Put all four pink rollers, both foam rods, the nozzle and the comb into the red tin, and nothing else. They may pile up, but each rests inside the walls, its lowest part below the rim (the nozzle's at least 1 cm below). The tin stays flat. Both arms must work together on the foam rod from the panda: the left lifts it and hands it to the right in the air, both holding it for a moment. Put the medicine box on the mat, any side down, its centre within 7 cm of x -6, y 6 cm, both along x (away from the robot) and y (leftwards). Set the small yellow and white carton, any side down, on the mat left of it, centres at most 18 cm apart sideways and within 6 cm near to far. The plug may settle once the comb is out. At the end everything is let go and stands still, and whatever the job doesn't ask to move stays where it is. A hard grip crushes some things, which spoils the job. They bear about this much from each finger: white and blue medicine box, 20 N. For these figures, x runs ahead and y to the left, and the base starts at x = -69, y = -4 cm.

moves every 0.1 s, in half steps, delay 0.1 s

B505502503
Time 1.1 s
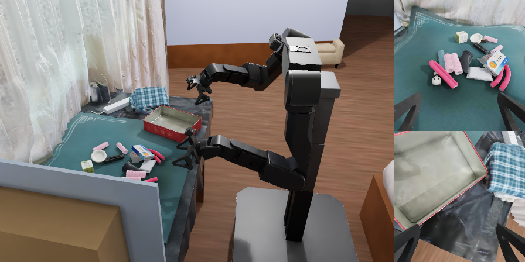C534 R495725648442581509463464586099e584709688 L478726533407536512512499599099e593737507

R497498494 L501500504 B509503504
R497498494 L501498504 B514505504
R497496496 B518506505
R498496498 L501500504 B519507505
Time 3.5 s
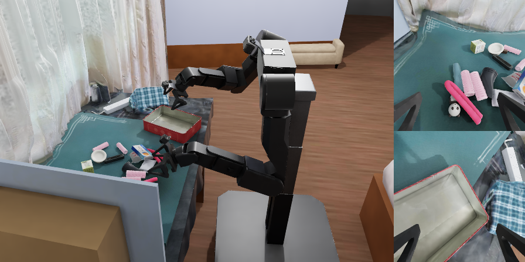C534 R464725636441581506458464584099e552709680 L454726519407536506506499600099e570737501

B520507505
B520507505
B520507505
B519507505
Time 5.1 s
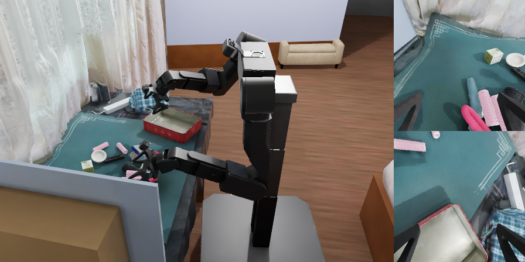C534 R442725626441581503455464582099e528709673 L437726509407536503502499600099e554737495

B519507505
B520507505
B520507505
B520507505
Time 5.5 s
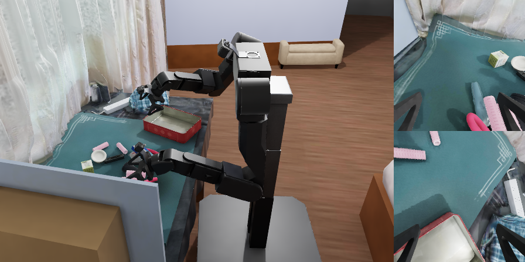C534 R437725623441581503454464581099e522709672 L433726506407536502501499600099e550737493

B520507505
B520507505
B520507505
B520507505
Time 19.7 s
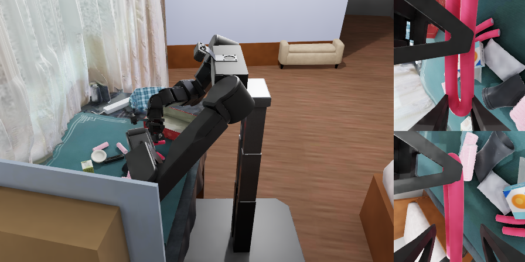C534 R457730556502569428471569566057e492714655 L440728552490569571523571434026e464679447

R504502496
hold
hold
R502500500500500500460
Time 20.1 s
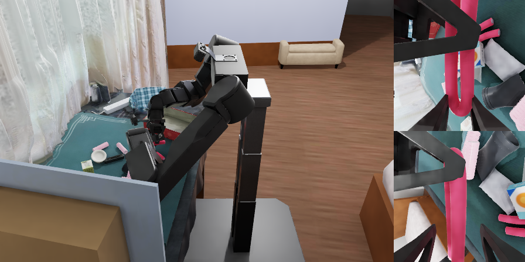C534 R457730556502569428471570566057e493714654 L440728552490569571523571434026e464679447

R502500500500500500460
R500500500500500500460
R500500500500500500477
R500502504502502498486
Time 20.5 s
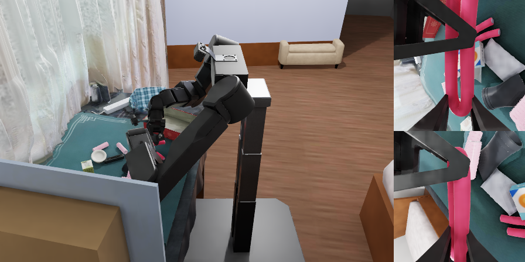C534 R458730555503568427471570565015e493715654 L440729552490569571523571434026e464679447

R500502504502502498486
R500502504502500500486
hold
hold
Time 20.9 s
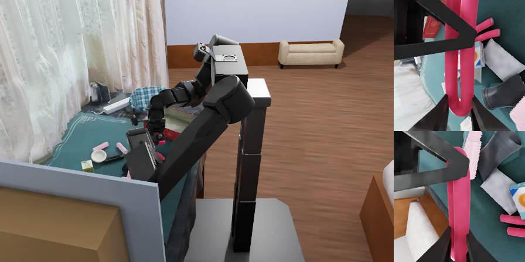C534 R458730555502569427471570565015e493715654 L440729552490569571523571434026e464679447

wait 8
L498498502500500500520
L498498502500500500520
L498498500500500502518
R494496500
R496496500
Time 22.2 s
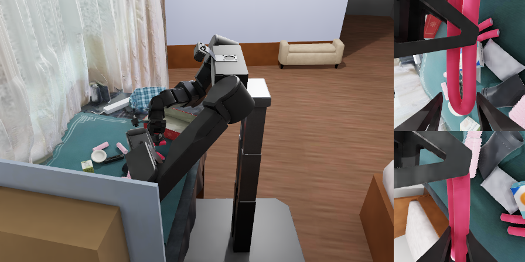C534 R458731555503569428471570565015e493715654 L440729552490570571523571434044e464679446

R496496502
R496498502
L502486486
L504472472
L508456458498484496500
L508440456498470494500
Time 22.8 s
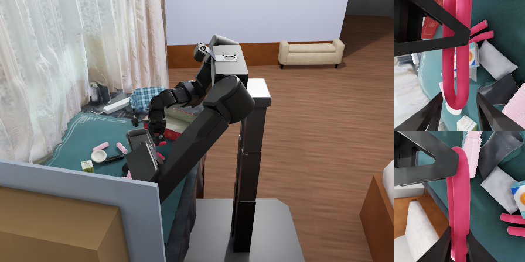C534 R458731555503569428471570566015e493715654 L442727547489572569530568433044e466678444

R498500518504498502490 L512454488500456492500
R498502536508496502490 L520484510500444484500
R493506576518492506490 L530516532502444480500
R489504606524490510490 L532520552508444478500
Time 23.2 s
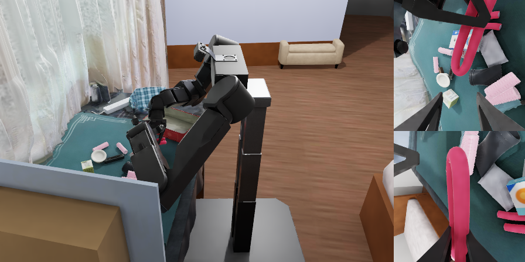C534 R459732560506572431468567567014e493710659 L442723544468575557560563451044e471684443

R483502628530488512490 L527524554510442478500
R486500634532486514490 L527526552512442480500
R484502638532486516490 L533526554516444478500
R486504640532486516490 L535526556518444480500
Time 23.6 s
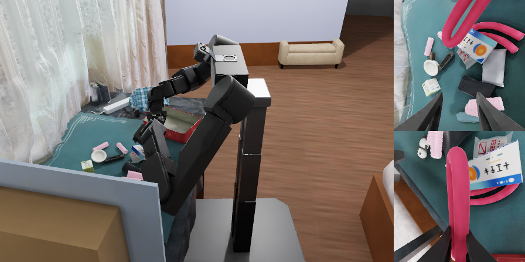C534 R458733584506585447455550574014e497695674 L444728552454577544583555489044e475702454

R484504642532488516490 L529524554520442484500e559614591
R482504644530488518490e539390564 L531526556522440482500e571610601
R484504644530488518490e543390557 L529532556524440484500
R486508648534490516490 L523536558524440488500
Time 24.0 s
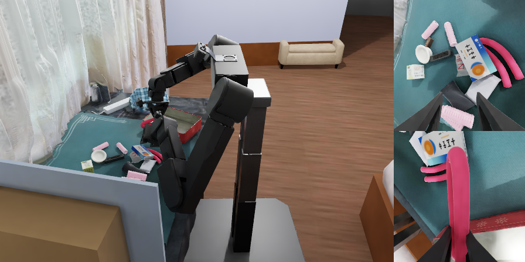C534 R455733610499593464441528575014e505677686 L447731561442575531581548534044e486721471

R490512640530488516490 L515546546520448488500
R496516640528488516490 L512548542516458488500
R503550630526492512490 L494546524508474492500
R511584612522494508490 L486546520504486494500e538520538
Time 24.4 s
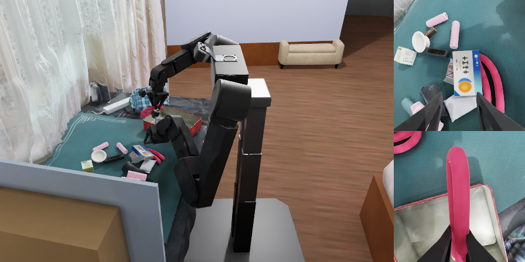C534 R450735636485597481431503572014e512662692 L448738568436574522568540562044e498732486

R517600562510498498490 L486534508500494496500e530514524
R522596528504502494490 L496528506500496494500
R512576506 L502514504
R516566486498498492490 L502510502
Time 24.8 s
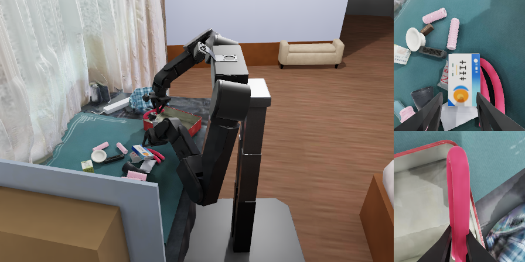C534 R451750645483598487430498572014e513662692 L445742569436574520566539564044e501734489

R514546492500498494490 L504506504
R512530492 L504506504
R514520492 L504506504e520508512
R514518490 L504506504e520508512
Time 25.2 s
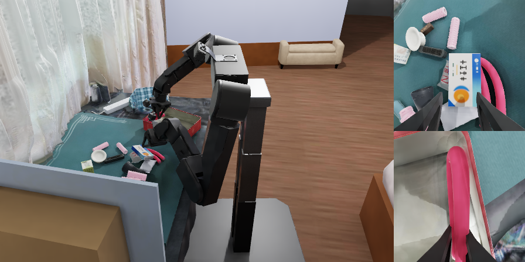C534 R451754646484598487430498572014e512666691 L445742569437575521567539563044e502734490

R514516490 L504506504
R514516490 L500502500
R514514490
R514514490
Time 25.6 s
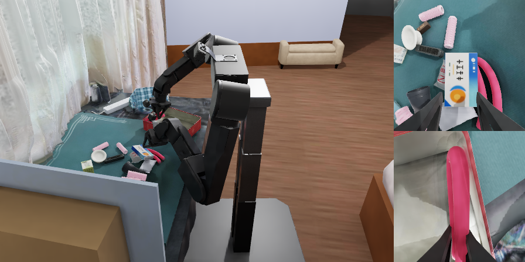C534 R451755646484598487430498572014e512666691 L446743570438575521567538564044e504734491

R510512490
R504506494
hold
hold
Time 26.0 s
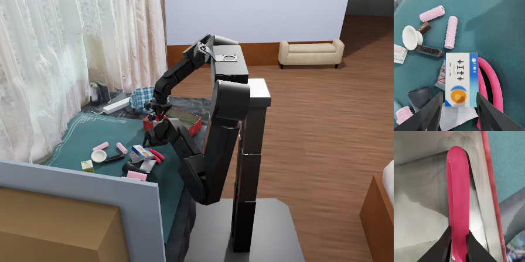C534 R452756644485598486430499571014e512667691 L446743570437575520567538564044e504735491

hold
hold
R502500500500500500519 L502506504500500500529
R502500500500500500519 L500510510500502500529
R500476500500500500515 L492524512500502498517
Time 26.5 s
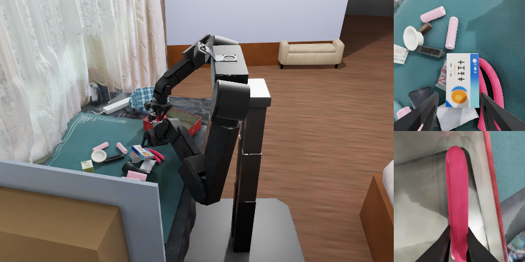C534 R453757644486598486430500571029e512667691 L445743570437575521566538564070e504735491

R500452500 L480534512
R494428500 L472542510e500502514
R490418508 L468538508e498502516
R482420514502500508500 L472530508
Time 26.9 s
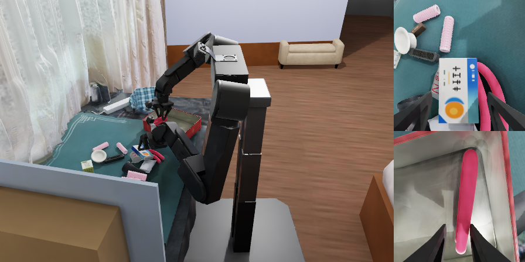C534 R456751643490598485430503571030e513664692 L441749572437575522567538564072e504735493

R480442506502500508500 L486522504
R482450506502500508500 L490508498
R484450504500500506500 L492498500
R484446508502500506500 L492496500
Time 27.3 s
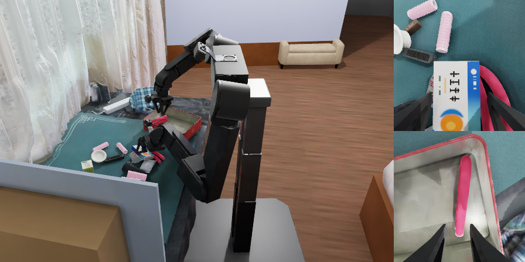C534 R455745643489598485430503571030e514659693 L440752573438576521567538564072e504735494

R482450510502500508500 L494496500
R486456506500500508500 L494496500
R486458506502500506500 L494498500
R486458508502500506500 L494498500
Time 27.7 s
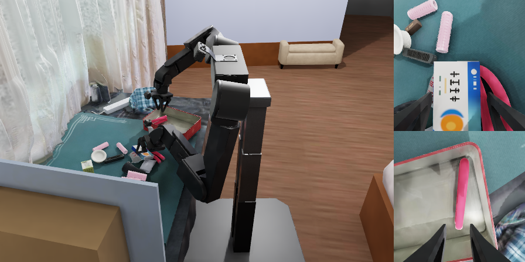C534 R455741643489598485430503571030e515657693 L440753573438576521567538564072e504735494

R484458504502500508500 L494496500
R486462508502500506500 L494494500
R484466506500500506500 L496496500
R484472508502502506500
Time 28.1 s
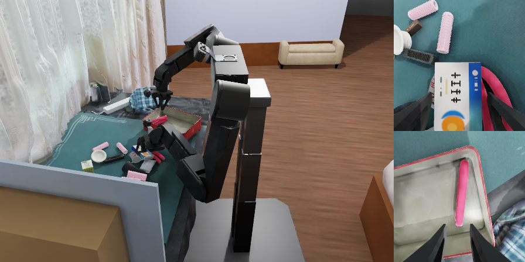C534 R455738643489598485429503571030e515656693 L439752573438575521567538564072e504735494

R486474510502502506500
R486474508502500506500
R486474508502500506500
R486474508502500508500
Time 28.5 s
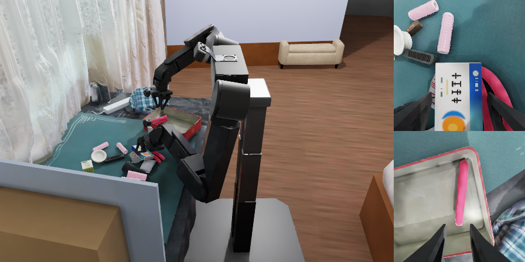C534 R454737643488598485430502571030e515655693 L439752573438575521567538564072e503735494

R492482506
R498492502
R496496500
R496496500
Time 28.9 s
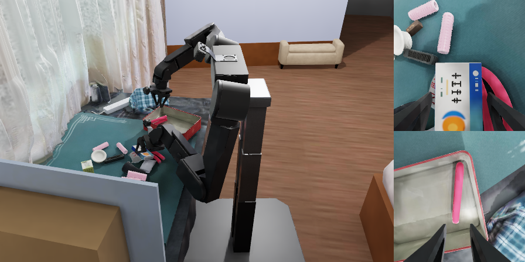C534 R453735644487598486429500571030e516654693 L439752573438575521567538564072e503735494

hold
hold
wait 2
L500500500500500500495
L500500500500500500495
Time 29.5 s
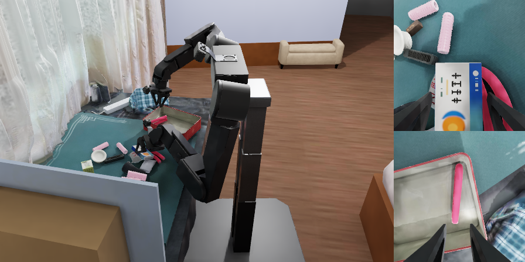C534 R453735644486598486429500571030e516654693 L439752573438575521567538564070e503735494

L500500500500500500495
L500500500500500500495
L500500500500500500495
L500500500500500500495
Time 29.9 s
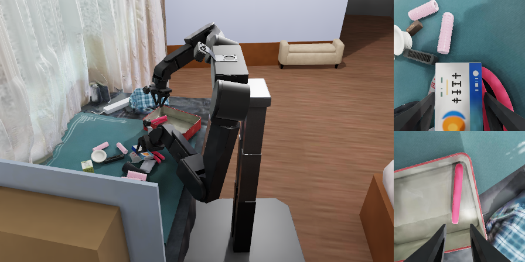C534 R453735644486598486429500571030e516654693 L439752573438575521567538564061e503735494

L500500500500500500495
L500500500500500500495
L500500500500500500495
L500500500500500500495
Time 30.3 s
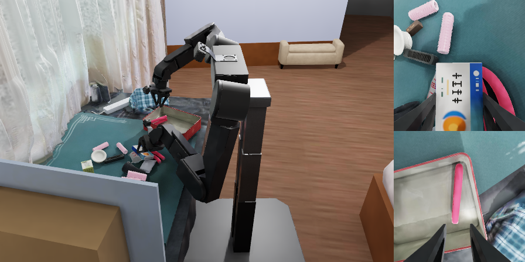C534 R453735644486598486429500571030e516654693 L439752573438575521567538564055e503735494

hold
hold
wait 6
L500480500500500500495
L500460500500500500508
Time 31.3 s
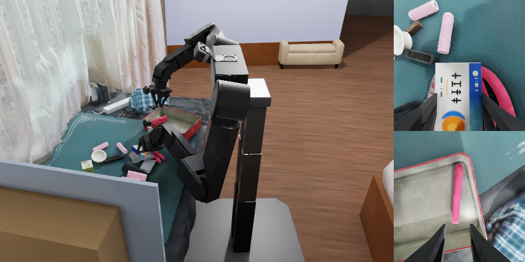C534 R453735644486598486429500571030e516654693 L440752572438576520567538563053e502734494

L510426504504512498500
L520398506506524496500
L532406498508540492500
L544432494510554486500
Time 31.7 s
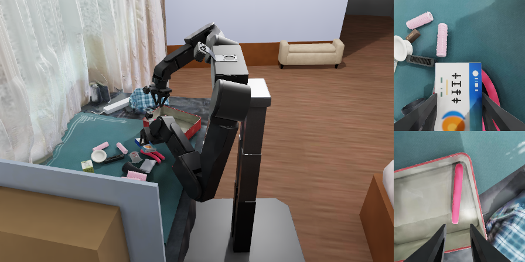C534 R453735644486598486429500571030e516654693 L446738577451580534582528550053e497732491

L548474474500556484500
L546490474498556484500
L548498484496556482500
L548506482494556482500
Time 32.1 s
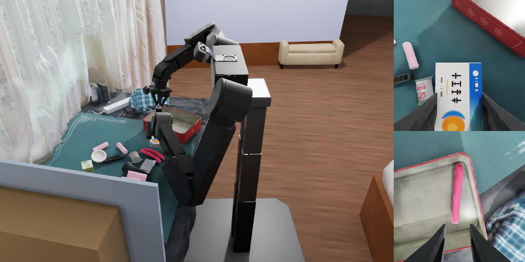C534 R453735644486598486429500571030e516654693 L458734574483584551599513511053e487725481

L548538484490556482500e422436451
L548576482486554480500e420432459
L524600474482534490500
L504606484488508494500
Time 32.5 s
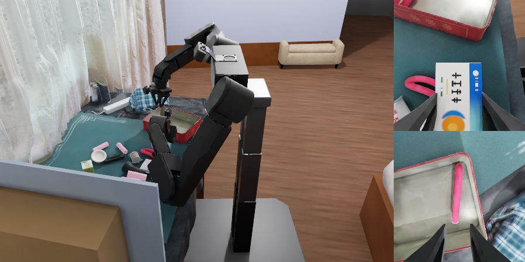C534 R453735644486598486429500571030e516654693 L466742573509586549597504474053e476717474

L508588490494500494500
L516576490494500494500e514510496
L518550492496500494500e508504496
L510538488494500496500
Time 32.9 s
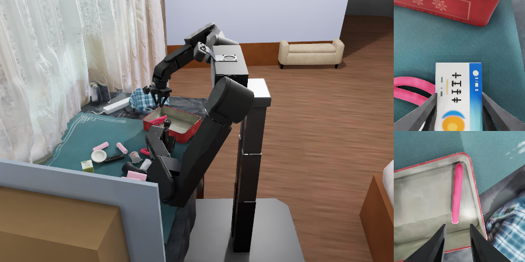C534 R453735644486598486429500571030e516654693 L467753573512587548596502473053e476716474

L504524490
L504518490
L508516490
L508516490
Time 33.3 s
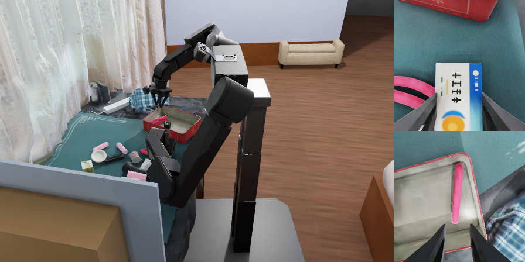C534 R453735644486598486429500571030e516654693 L467754573512587548597501474053e476716474

L508514490
L508514490
L508512492
L508510496
L506510496
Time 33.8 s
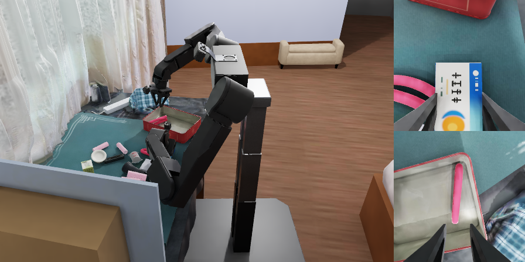C534 R453735644486598486429500571030e516654693 L467755572512587548597501474053e476716474

L506508496
L506508496
L506508498
L504506498
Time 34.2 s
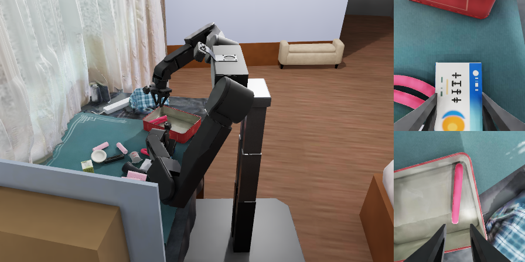C534 R453735644486598486429500571030e516654693 L467755572512587548597501474053e477716473

L506506498
L508492498
L512476498
L528474500500498500500
L538476506
L536478512506502502500
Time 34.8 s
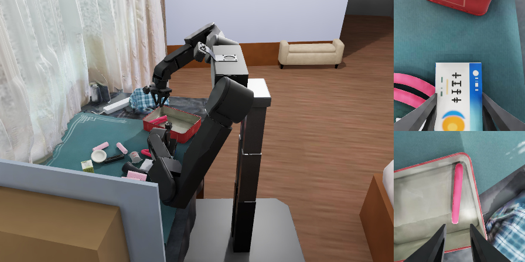C534 R453735644486598486429500571030e516654693 L471754571512589545597499476053e478717473

L528484512506500502500
L518488510506498502500e496496496
L524492510e496496496
L516492504
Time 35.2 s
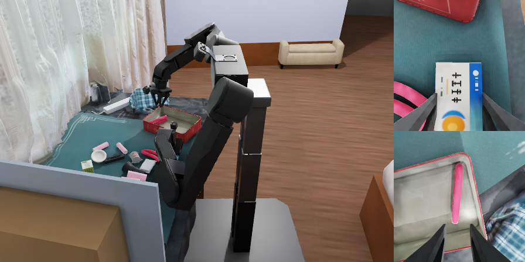C534 R453735644486598486429500571030e516654693 L477756571513588546597498477053e480719472

L500484508504500506500
L500488510506500504500
L504494510
L504500506
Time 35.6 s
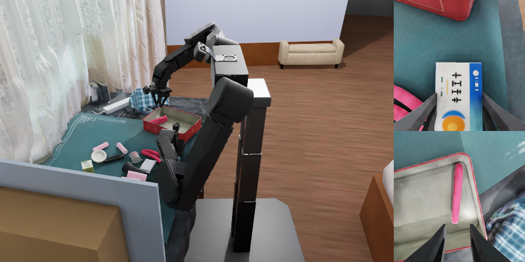C534 R453735644486598486429500571030e516654693 L477756572511588547597500477053e481719472

L500502506
L498498506
L496496504
L496492506
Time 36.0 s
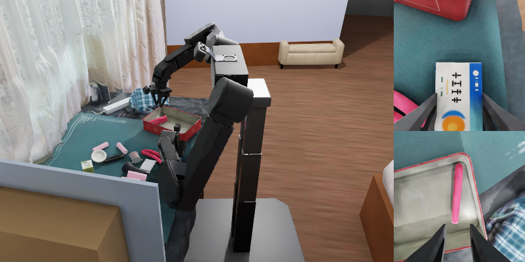C534 R453735644486598486429500571030e516654693 L478757572511587547597500477053e482719472

L496492506
L496492506
L496492506
L496492506
L496492506
L496492504
L496494502
L496496502
L496496502
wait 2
L500498500500500500518
L500498500500500500518
L500498500500500500512
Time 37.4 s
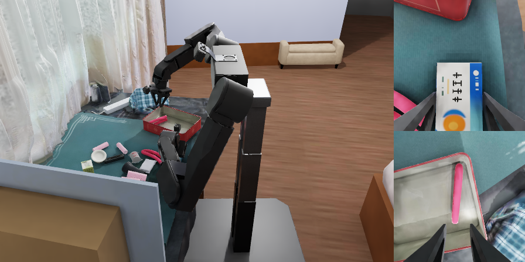C534 R453735644486598486429500571030e516654693 L478757572511587547597500477069e482719472

hold
hold
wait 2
L498480500
L500462502
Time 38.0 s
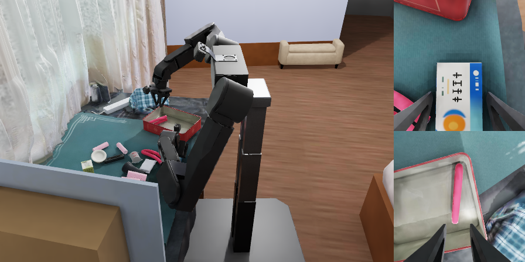C534 R453735644486598486429500571030e516654693 L478757571512588546597499477070e481719472

L494426504
L488402502
L444400489504492506500
L414414479506486506500e434430469
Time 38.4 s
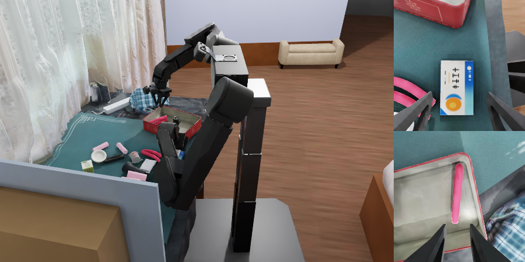C534 R453735644486598486429500571030e516654693 L476742570513588546598498478070e476714470

L384454463502478504500e440422451
L367486443496476506500
L371514441496472500500
L368516445496470498500
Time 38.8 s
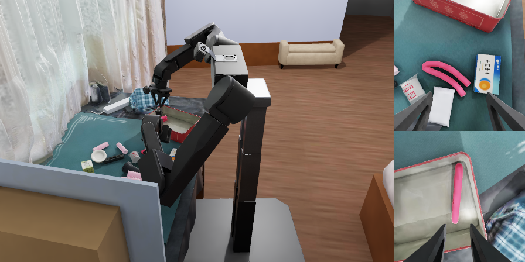C534 R453735644486598486430500571030e516654693 L455735564504586550600500491070e467703464

L358506443496470500500e476452472
L354504443498470500500e476452478
L359508437496470500500
L361510437496470498500
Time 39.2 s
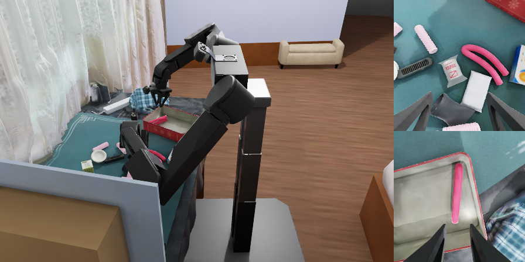C534 R453735644486598486430500571030e516654693 L430735556495586550600501508070e464696461

L363508439498470498500
L359504439498468498500
L360506441498470498500
L362508445500470498500
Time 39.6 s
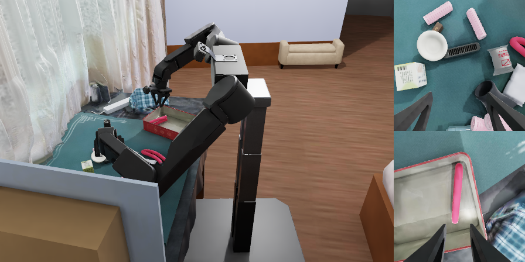C534 R453735644486598486429500571030e516654693 L406736544487587548597501525070e460690461

L384516463500474498500e470486540
L404526473498480498500e472492544
L444536494500486496500
L466538502498492498500
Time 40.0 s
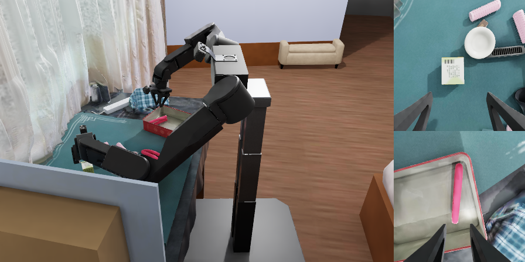C534 R453735644486598486429500571030e516654693 L388739540481587546593501537070e455688467

L486528506
L490520502
L494510500
L496506498
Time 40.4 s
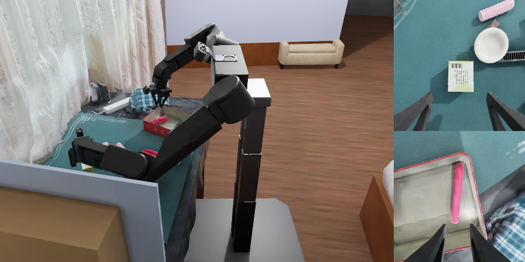C534 R453735644486598486429500571030e516654693 L386742541481586547593500538070e454688470

L496504500
L496504500
L496504500
L496502500
hold
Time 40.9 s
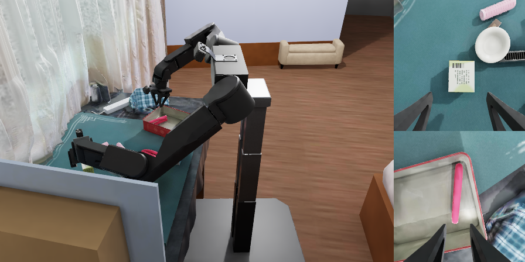C534 R453735644486598486429500571030e516654693 L386742541481586546592500538070e453688470

hold
hold
L498520512500500500495
L496534522500502500495
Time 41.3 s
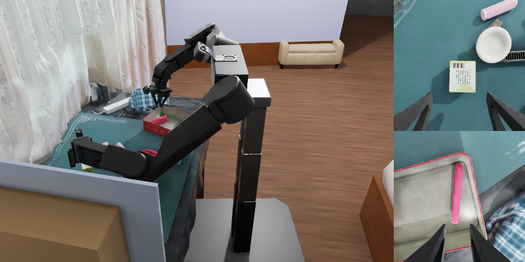C534 R453735644486598486429500571030e516654693 L385743541480586546592501538069e453688472

L502534522
L500530516
L496528508
L498530506
